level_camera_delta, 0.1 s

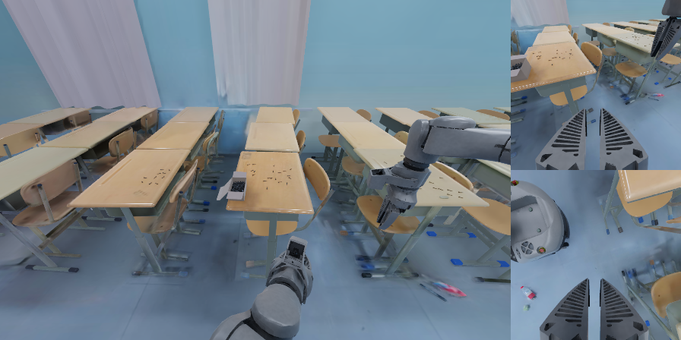R 446 518 450, 0 100 1, 33 0 94, 22. L 130 539 340, 32 61 73, 91 0 -41, 27. Base. Head 0 33. Camera 633, 0 55 84, 100 0 0

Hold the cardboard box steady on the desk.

R500500500500500500499 L500500500500500500501 B510499506
